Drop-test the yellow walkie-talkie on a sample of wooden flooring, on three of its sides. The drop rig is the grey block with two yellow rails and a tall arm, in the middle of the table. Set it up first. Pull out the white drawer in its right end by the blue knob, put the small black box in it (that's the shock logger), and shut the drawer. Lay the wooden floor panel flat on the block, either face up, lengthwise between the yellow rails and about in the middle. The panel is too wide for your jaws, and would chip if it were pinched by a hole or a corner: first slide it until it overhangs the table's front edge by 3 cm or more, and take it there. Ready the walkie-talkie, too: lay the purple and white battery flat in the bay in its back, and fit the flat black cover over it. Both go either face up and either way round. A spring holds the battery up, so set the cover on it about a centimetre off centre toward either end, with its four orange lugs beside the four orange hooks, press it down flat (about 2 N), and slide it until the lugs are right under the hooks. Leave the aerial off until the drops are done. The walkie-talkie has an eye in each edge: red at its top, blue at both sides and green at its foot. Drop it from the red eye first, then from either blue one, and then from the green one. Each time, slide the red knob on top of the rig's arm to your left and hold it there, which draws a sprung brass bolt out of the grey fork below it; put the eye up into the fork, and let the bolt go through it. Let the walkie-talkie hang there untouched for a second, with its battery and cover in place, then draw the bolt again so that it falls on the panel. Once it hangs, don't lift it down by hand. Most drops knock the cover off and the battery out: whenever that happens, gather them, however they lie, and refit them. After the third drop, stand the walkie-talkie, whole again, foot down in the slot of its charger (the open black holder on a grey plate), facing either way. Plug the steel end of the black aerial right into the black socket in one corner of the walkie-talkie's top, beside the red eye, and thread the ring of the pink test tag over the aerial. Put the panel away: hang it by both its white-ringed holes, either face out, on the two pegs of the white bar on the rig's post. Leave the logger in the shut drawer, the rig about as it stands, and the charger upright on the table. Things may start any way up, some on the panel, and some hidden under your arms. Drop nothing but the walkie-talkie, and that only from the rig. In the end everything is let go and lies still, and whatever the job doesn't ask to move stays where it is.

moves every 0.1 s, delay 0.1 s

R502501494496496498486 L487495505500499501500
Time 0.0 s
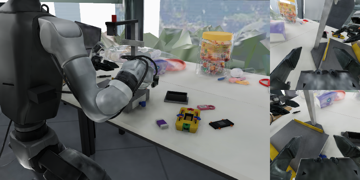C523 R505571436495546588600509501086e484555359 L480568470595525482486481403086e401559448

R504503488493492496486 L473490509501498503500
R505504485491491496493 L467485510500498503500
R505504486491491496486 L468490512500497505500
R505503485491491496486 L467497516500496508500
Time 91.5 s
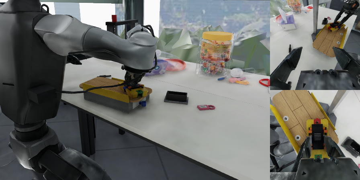C523 R498569432476582552588497547031e504526366 L448559463586551499500498400083e372508455

R503506491496501500490
R504506490496502500490
R504506491497502500490
R503506492497502500490
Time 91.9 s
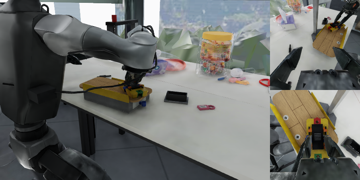C523 R499569432476582552588496547031e504526366 L448559463586551499500498400083e372508455

R502505493496502500490
R502506493496502500490
R502506493496502500490
R501505494496501501490
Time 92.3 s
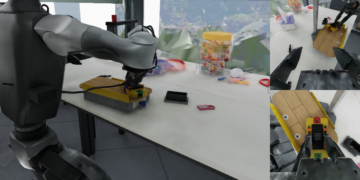C523 R499569431476582552588496547031e503526365 L448559463586551499500498400083e372508455

R502505494496502501490
R501505494497501500490
R501505494497501500490
R501505494497501500490
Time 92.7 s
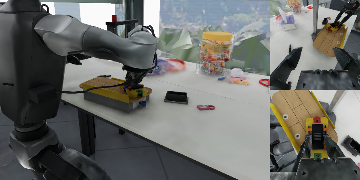C523 R499569431476582552588496547031e503526365 L448559463586551499500498400083e372508455

R502505494497502500490
R502505494497502500490
R501505494497502501490
R502505494497502501490
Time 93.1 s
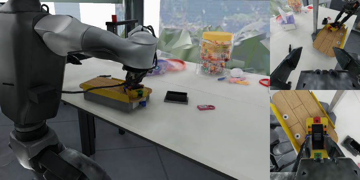C523 R499569431476582552588496547031e503526365 L448559463586551499500498400084e372508455

R501505494497502500490
R501505494497501500490
R502505493496501500490
R503506491496502500490
R503506492497502500490
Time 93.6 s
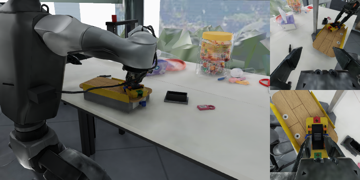C523 R499569431476582552588496546031e503526365 L448559463586551499500498400084e372508455

R502505493497501501490
R502505494496501501490
R501505494496501500490
R501505494497502500490
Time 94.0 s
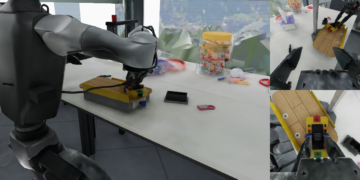C523 R500569430476582552588496547031e503525364 L448559463586551499500498400084e372508455

R501505494497502500490
R501505494497502501490
R501505494497502500490
R501505495497502500490
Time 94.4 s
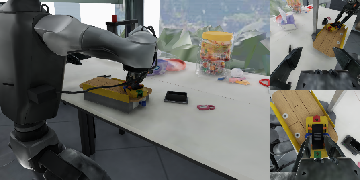C523 R500569430476582552588496546031e503525364 L448559463586551499500498400084e372508455

R501505495497501500490
R502505494496501501490
R501505494497501501490
R501505495497501500490
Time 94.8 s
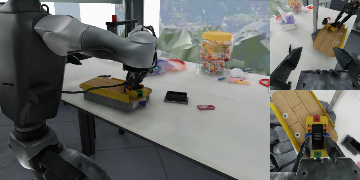C523 R500569430476582552588496547031e503525364 L448559463586551499500498400084e372508455

R501505495497502500490
R501505495497502500490
R500505495497501501490
R501504497498501501490
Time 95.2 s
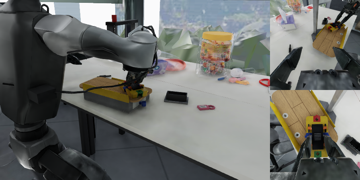C523 R500569430476582552588496547031e503525364 L448559463586551499500498400084e372508455

R500503498499500501490
R500502499500500500514
R500503498499500500509
R500502498499500500506
R499502498
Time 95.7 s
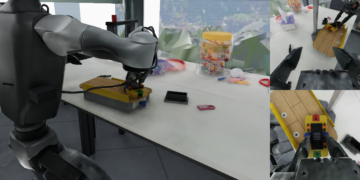C523 R500570430477582552589496546039e503525364 L448559463586551499500498400084e372508455

R499502498
R499502498
R499495499
R499488499
R499488500
R499490503
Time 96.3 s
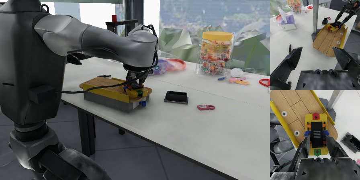C523 R501569429477584550589497545039e503525364 L448559463586551499500498400084e372508455

R499492505504499500500
R499492505504499500500
R499492506504499499500
R499492506503498499500
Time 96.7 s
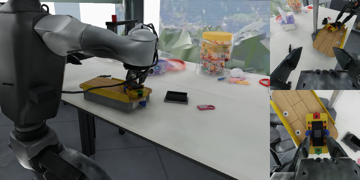C523 R501569428477584550589498545039e503524364 L448559463586551499500498400084e372508455

R499495504
R500497503
hold
hold
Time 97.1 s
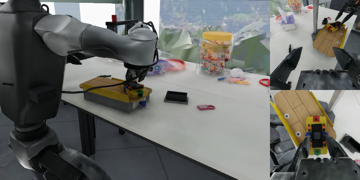C523 R500567430477583551589496546039e503524364 L448559463586551499500498400084e372508455

hold
hold
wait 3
R498496505499501500520
R495492510498501500520
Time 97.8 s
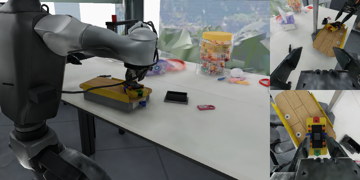C523 R500566431477582552588496547047e504524366 L448559463586551499500498400084e372508455

R493497513496501499524
R493505510495502499515
R495509508495502499507
R499507503497502500500
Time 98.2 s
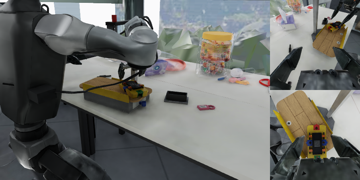C523 R497565435477584549588497547071e505525371 L448559463586551499500498400084e372508455

R500506503498501500514
R500505504498501499514
R498505506498501499508
R499504507
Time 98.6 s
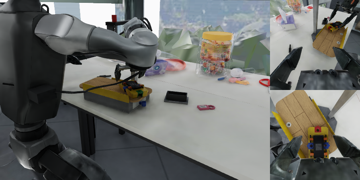C523 R495567437476585547588499547085e505527375 L448559463586551499500498400084e372508455

R500504506
R500503506499501498500
R501502503
R502501501
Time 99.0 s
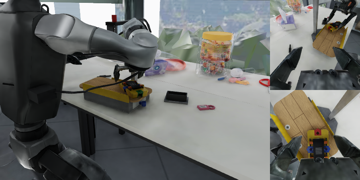C523 R495568439477586546589499546085e505528378 L448559463586551499500498400084e372508455

R502501500
R502500500
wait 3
R501505502
R499509503
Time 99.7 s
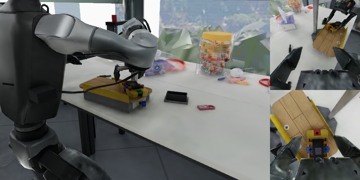C523 R495568439478586546589498545085e505528378 L448559463586551499500498400084e372508455

R499511504
R498510504
R499506503
R499506503
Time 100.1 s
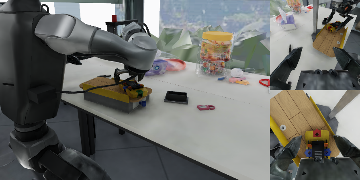C523 R495572440479586546589498545085e505530379 L448559463586551499500498400084e372508455

R499507502
R499508502
R499507502
R499504502
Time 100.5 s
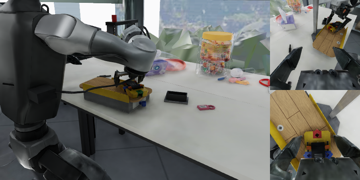C523 R495574441479586546589498545085e505531379 L448559463586551499500498400084e372508455

R499502501
R498501501501499500460
R498500501501499500460
R499500501501499500460
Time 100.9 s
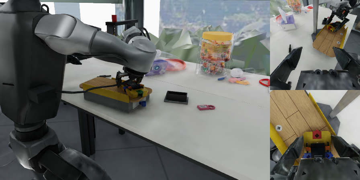C523 R495575441479586546589498545068e505532379 L448559463586551499500498400084e372508455

R499500500500500500460
R499500500500500500460
R499500500500500500460
hold
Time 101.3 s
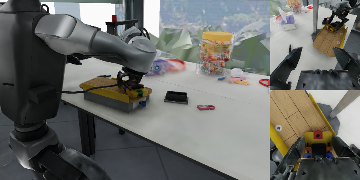C523 R495575441479586546589497545064e505532379 L448559463586551499500498400084e372508455

hold
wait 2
R500495500501500501490 L507488494499502496489
R501489499 L515476488498505492489
R501485499 L520467484498506489493
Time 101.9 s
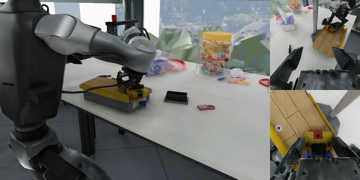C523 R495574441479586546589497545064e505531379 L449557462587549498499498400077e372508455

R502482499501499501490 L521466483498506489485
R501481500 L521467482497506490486
R502482500502499501490 L521467483497507490493
R503481497506498504490 L520468483497507491486
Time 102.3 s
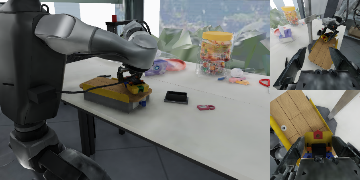C523 R495569440478586547589498546064e505529377 L458543456593534489490496401060e372511456

R506480495510498507490 L519469483498506491486
R507478495514497508490 L518470483498506491492
R505476498515496509490 L518471484497506492494
R506475498515496509490 L519471485497506492495
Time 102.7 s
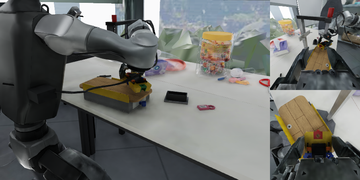C523 R497564437469578555588502547064e505527370 L466531450596521480480497402045e375518460

R506474498515496509490 L518473485497505493500
R505475499515496509490 L518474487497505493500
R504476500516497508490 L519473488497505492500
R503477500516497508490 L520472488497505492500
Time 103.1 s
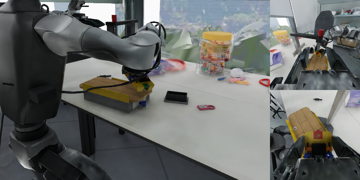C523 R499560435460566563586505550064e503526364 L472521444595510472472498404043e382523465

R502475499517496510490 L513484494498502496500
R501472500520496511490 L506495500
R500472501521496512490 L501501503
R498472502521495513490
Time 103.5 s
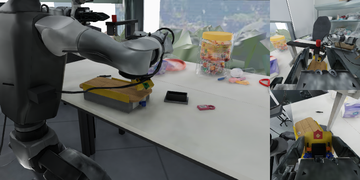C523 R499554435450548572584507554064e501528360 L476515442595505468468498405043e389525468

R497472503521495513490
R496475501521496513490 L501499501
R495476501521496513490
R494476502521496513490
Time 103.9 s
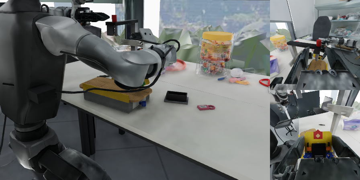C523 R497548436440521577580508560064e499534360 L476515442595505469469497405043e389525468

R493477503520496513490
R492479502520495513490
R490481504520495513490
R488482505520496513490
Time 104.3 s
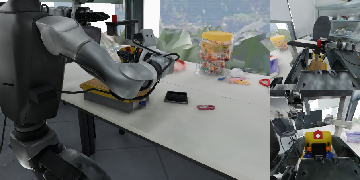C523 R493542437435492576576507565064e497542363 L476515442595505469469497405043e389525468

R484484507518496512490
R483488508516496510490
R485491507513496508490
R488493506511497506490
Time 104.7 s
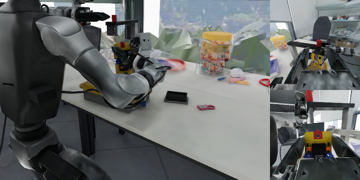C523 R488538441436467569572505569064e493549367 L476515442595505469469497405043e389525468

R489494504509497504490
R490495503507498503490
R491496503506498502490
R491496503506498503490
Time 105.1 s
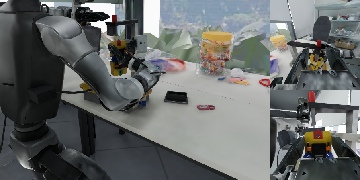C523 R485537443437457565571503571064e491553371 L476515442595505469469497405043e389525468

R491496504506497503490
R491496503506497502490
R493497501504498501490
R495498499
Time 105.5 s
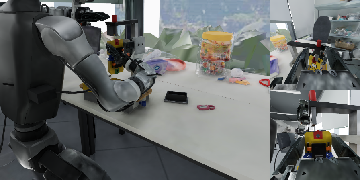C523 R483536445439451562570502571064e489555374 L476515442595505469469497405043e389525468

R497498499
R496498499
R496498498
R497498499
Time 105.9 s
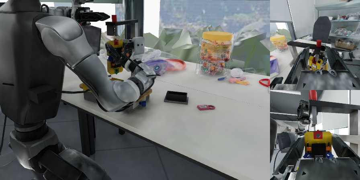C523 R482536445438450561570502572064e489555374 L476515442595505469469497405043e389525468

R498498499
hold
hold
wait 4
R500498498500499499490 L508499496500500499489
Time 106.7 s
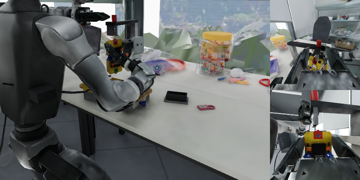C523 R482536444438450560569501572064e489555374 L476515442595505469469497405043e390525468

R500497496500498498490 L515499492499499499489
R500498497 L513500494500499500494
R500498498 L512503496500498501489
R501498498500499499490 L512502497500498500490
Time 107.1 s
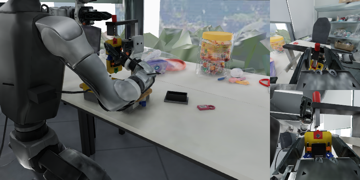C523 R481535443436451559568500574064e490555373 L480514439595503468469496405030e395527469

R501498497 L512501495500499499494
R502499498 L509501497
R502499499 L505501499501499500489
L502500500501499500490
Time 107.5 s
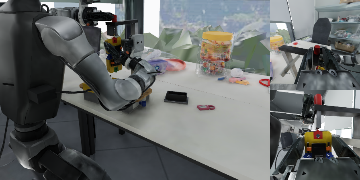C523 R481534443435451558567498574064e490554373 L484514437595502469469496405020e399528470

L500500500501500500494
L500500500501500500495
L500500500501500500495
L500500500501500500495
L500500500501500500505
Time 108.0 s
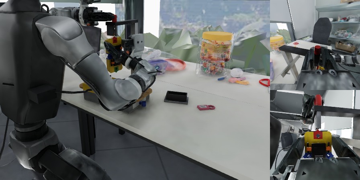C523 R481534443435451558567499574064e490554373 L484514438595502470470496405017e399528470

hold
L498500501
L495500503
L495500504
L494500505
L494500506
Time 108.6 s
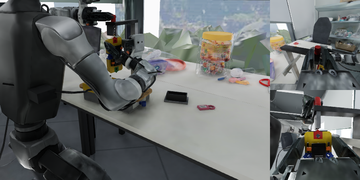C523 R481534443435451558567499574064e490554373 L483514438595503469469497405017e398528469

L494500505
L497500503
L499500502
L499500502
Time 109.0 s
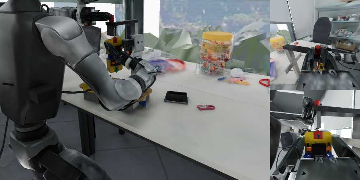C523 R481534443435451558567499574064e490554373 L481514439595503469469498405017e396527469

L499500502
L499500502
hold
hold
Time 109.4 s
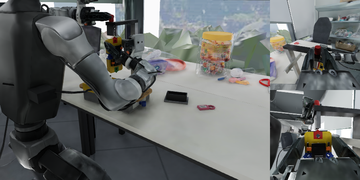C523 R481534443435451558567499574064e490554373 L481514439595503470470497405017e396527469

hold
R500497500499499499490
R499493500499499498490
R499489500
R499487501
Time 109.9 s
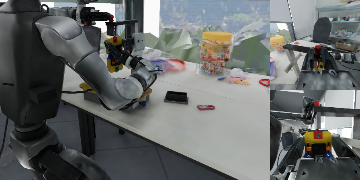C523 R481533442434453558566499575064e491553372 L481514439595503470470497405017e396527469

R500488501
R499488500
R499492500
R499495500
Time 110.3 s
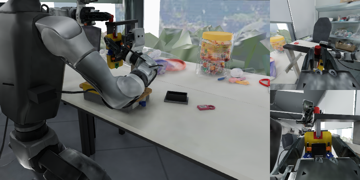C523 R481530443434453558566499575064e492552372 L481514439595503470470497405017e396527469

R500497501
R500497501
R500498501
hold
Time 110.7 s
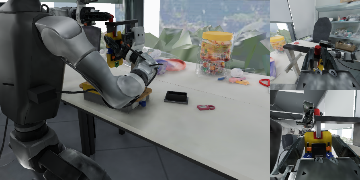C523 R481529443433453558566499575064e492552372 L481514439595503470470497405017e396527469

hold
hold
L500500500500500500523
L500500500500500500523
L500500499500501500514
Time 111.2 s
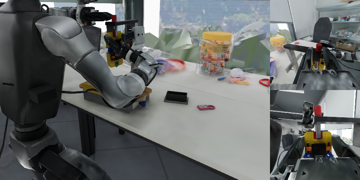C523 R481529443433453558566498575064e493552372 L481515440596503471471497404031e396527469

L500499497
L500500498
L500499498
hold
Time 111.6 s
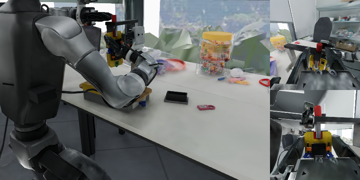C523 R481529443433453558566498575064e493552372 L481515440596503471471497404039e396527469

hold
hold
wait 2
R500500500500500500522
R500500500500500500522
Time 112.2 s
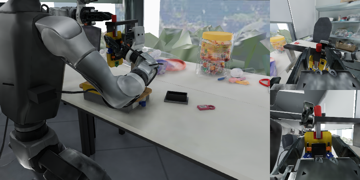C523 R481529443433453558566498575065e493552372 L481514440595503470470497405039e396527469

R499500500500500500518
R500502499
R499502499
R500502499
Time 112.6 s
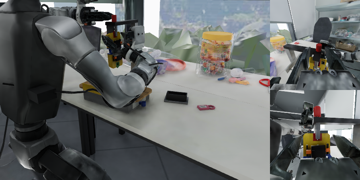C523 R482529443434453558566498575085e493552373 L481514440595503470470497405039e396527469

R500501499
R510507490
R520514482
R522512484
